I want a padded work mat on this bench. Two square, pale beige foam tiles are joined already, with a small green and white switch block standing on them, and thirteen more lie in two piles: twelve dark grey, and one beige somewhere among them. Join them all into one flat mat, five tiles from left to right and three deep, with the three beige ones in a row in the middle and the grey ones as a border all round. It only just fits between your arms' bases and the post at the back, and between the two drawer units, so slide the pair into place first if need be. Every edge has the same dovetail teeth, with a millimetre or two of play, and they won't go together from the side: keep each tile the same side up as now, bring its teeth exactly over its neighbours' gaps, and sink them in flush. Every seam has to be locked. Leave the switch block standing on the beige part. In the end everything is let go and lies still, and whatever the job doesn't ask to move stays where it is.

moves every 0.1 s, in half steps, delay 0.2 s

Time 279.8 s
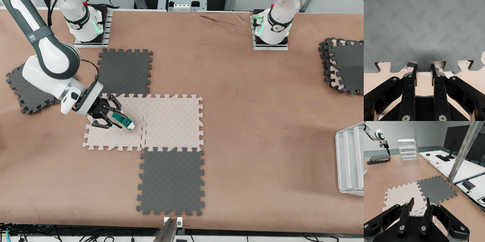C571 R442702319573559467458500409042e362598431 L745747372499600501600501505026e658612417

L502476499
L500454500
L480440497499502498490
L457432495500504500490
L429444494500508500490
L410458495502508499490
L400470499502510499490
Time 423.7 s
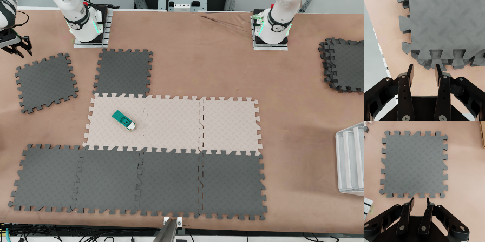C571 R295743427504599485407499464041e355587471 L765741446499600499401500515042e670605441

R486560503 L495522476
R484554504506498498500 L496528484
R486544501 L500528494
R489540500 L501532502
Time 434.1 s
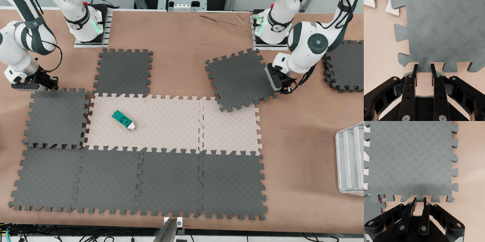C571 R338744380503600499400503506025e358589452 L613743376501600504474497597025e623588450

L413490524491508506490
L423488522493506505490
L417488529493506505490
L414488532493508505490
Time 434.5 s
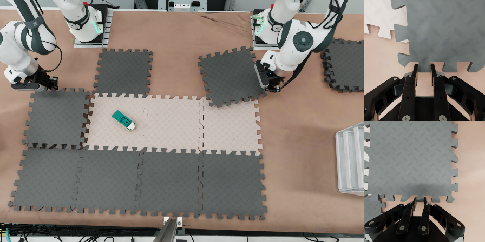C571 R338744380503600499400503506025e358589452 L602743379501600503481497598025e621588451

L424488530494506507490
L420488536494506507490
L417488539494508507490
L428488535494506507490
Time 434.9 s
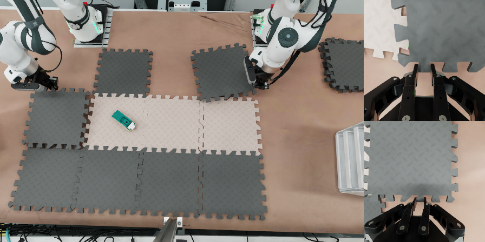C571 R338744380503600499400503506025e358589452 L591743383501600503486497599025e619588452

L422490537494506507490
L419490539494506507490
L427490533494506507490
L419490534494506507490
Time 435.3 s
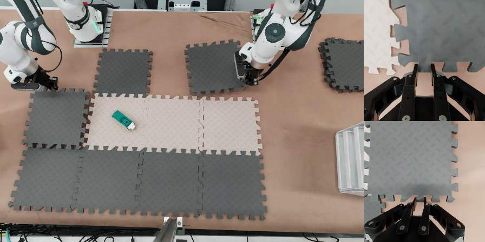C571 R338744380503600499400503506025e358589452 L580743388501600503492497600025e616588453

L414490534494506507490
L422490526494506507490
L413496524496506506490
L407504522496506506490
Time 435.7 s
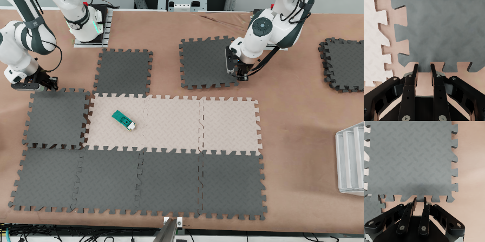C571 R338744380503600499400503506025e358589452 L570742394502600502497498600025e614588454

L416508516498504505490
L410526507498504505490
L407542498
L415544493
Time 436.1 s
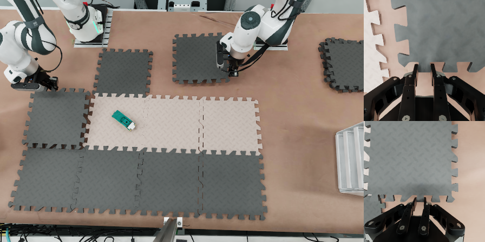C571 R338744380503600499400503506025e358589452 L560741398501600501501499600025e612589454

L416560490
L419570487
L437558488
L453554489502500506490
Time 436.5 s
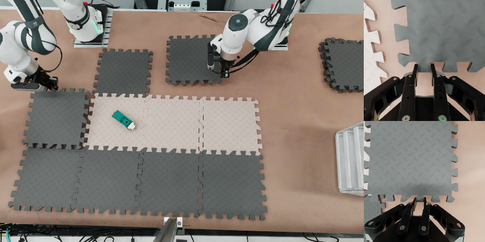C571 R338744380503600499400503506025e358589452 L551746398501600500502500600025e607591447

L468548491
L477538490498500507490
L480530493498498507490
L479522495498498505490
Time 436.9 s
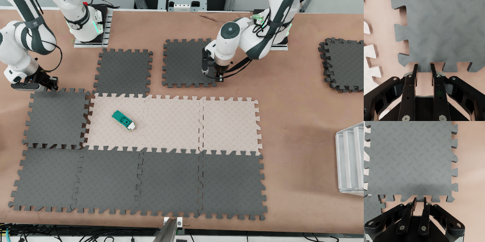C571 R338744380503600499400503506025e358589452 L546753397502600502503498600025e602595439

L480516497498498505490
L480512497498498505517
L480510497498498505517
L481510497498498507517
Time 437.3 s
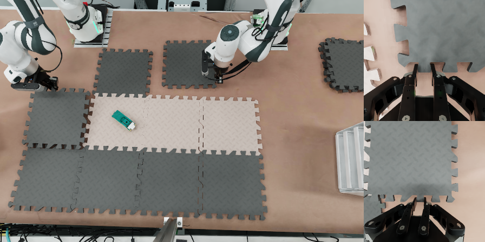C571 R338744380503600499400503506025e358589452 L546755397502600501503499600025e600597437

L481510497498498507511
L485510500
L489508500
L494504500
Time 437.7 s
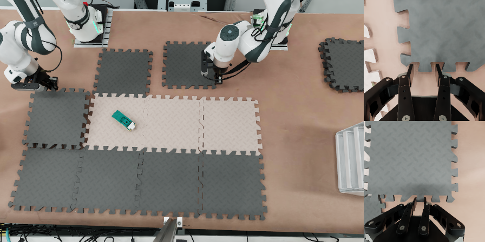C571 R338744380503600499400503506025e358589452 L545756396500600501502499600042e600597436

L496500500
hold
L500496500
L501496502
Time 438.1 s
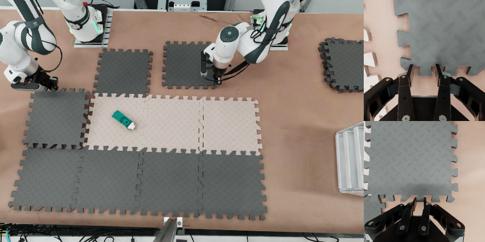C571 R338744380503600499400503506025e358589452 L544757396499600501502499600042e599598435

L501496504
L501496504
L503488503
L503480501
L504470500
L506462500
L508456499
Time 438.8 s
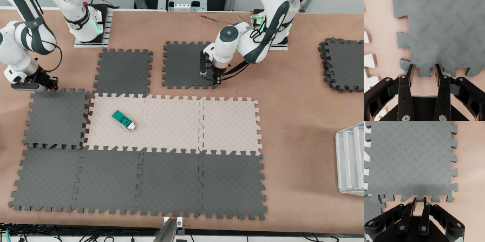C571 R338744380503600499400503506025e358589452 L543757396498600501502499600042e599598435

L512456502
L515458505
L516460507
L518464508
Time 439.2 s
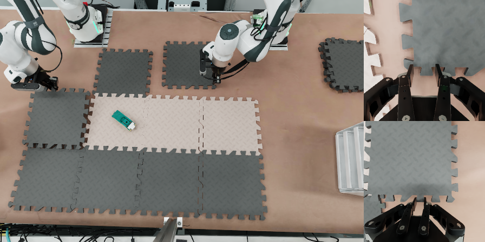C571 R338744380503600499400503506025e358589452 L542754396497600500501500600042e601597437

L518466508
L520474507
L521478509
L521484509
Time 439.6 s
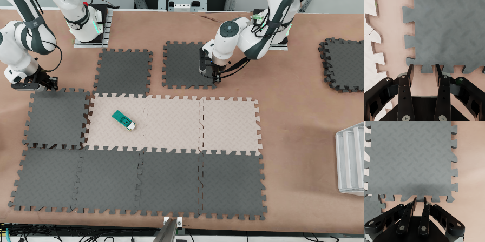C571 R338744380503600499400503506025e358589452 L541750395497600500501500600042e602595439

L520486512
L520486512
L520486512
L518486508
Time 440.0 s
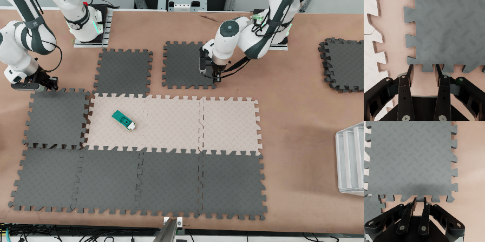C571 R338744380503600499400503506025e358589452 L541750395498600500501500600042e603595440

L513488506
L508492503
L503496501
hold
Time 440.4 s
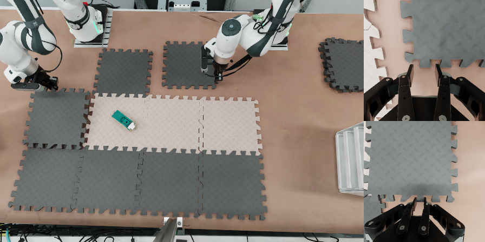C571 R338744380503600499400503506025e358589452 L544748396499600501502499600042e604594442

L496504500
L496504500
L496504500
L495504498
L497504497
L497504497
L497504497
L497504497
R499498498 L497504497
R499496498 L495504498
R499490498 L495504498
R499484498 L495504498
R499484498 L496504500
R497486497 L497504499
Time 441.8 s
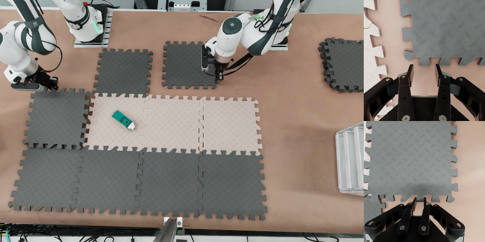C571 R338744380503600499400503507025e358589452 L544747396499600500502500600042e604593443

R497488497
R497492497
R497496497
R497502497
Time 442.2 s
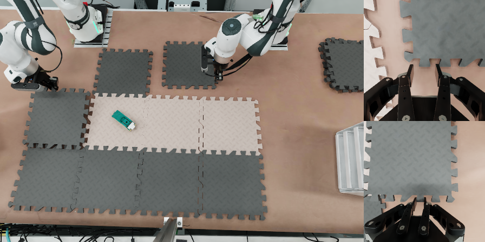C571 R338744380503600499400503507025e358589452 L544748396499600501502499600042e604594442

R497506499
R497510499
R498512501
R499514503500496500490
R499514503
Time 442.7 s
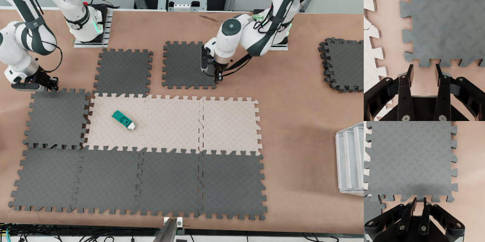C571 R338745380503600499400503507025e358589451 L544748396499600501502499600042e604594442

R500514504
R500514506
R500514506502494499490
R501514508502494499490
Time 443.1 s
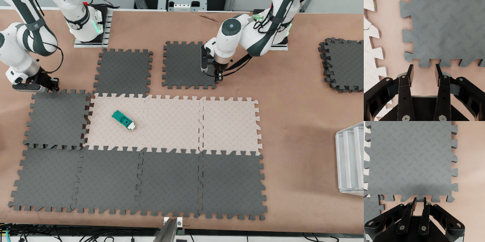C571 R338747379503600498400504507025e357590450 L544748396499600501502499600042e604594442

R501514508502494499490
R501516508502492499490
R501516508502492499490
R501516508502492499490
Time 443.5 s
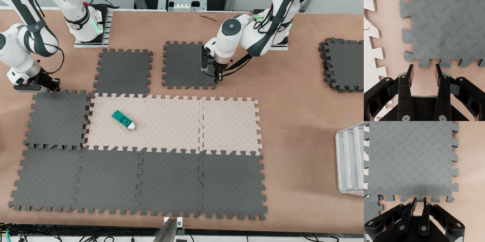C571 R339748380504600498400504507025e356590448 L544748396499600501502499600042e604594442

R501516508500494500490
R500514506500494500490
R500514506500494500490
R500512506
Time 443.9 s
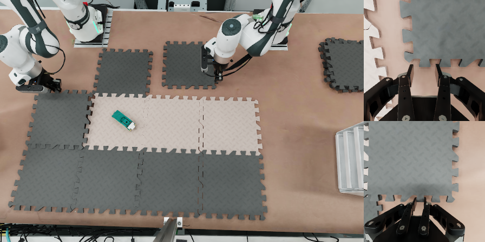C571 R339750380504600499400504506025e355591446 L544748396499600501502499600042e604594442

R498512505
R498510505502496499490
R495510504
R495510504
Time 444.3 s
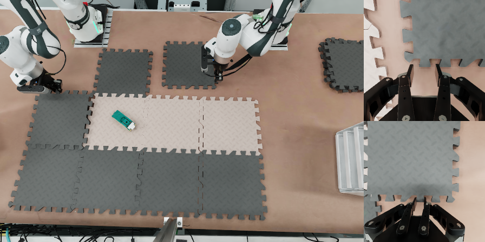C571 R339752380504600498400505505025e355592445 L544748396499600501502499600042e604594442

R494512502502498499490
R494512500
R494512500502500499490
R493512498
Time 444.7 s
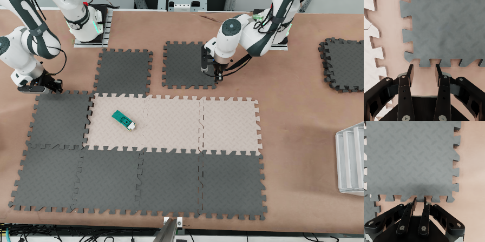C571 R339753381505600498400505506025e354592444 L544748396499600501502499600042e604594442

R492512497502502499490
R493510494
R493510494
R496510495
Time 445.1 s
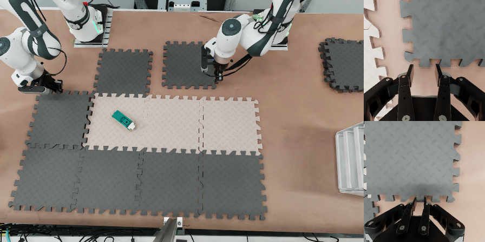C571 R339754381505600499400505506025e353593443 L544748396499600501502499600042e604594442

R497508497504500500490
R497506497
R499504498504496500490
R499504498
